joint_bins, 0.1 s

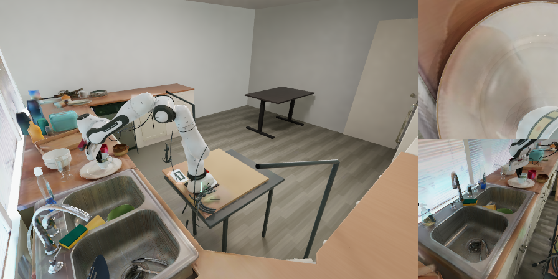R joints -5 18 -31 -103 -1 120 40, 516 -367 99, -7 -13 -99, -49 -86 15, 5. Camera 645 979 814, -55 -71 -44, -79 62 0

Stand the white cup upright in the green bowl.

128 126 128 132 127 122 128 0
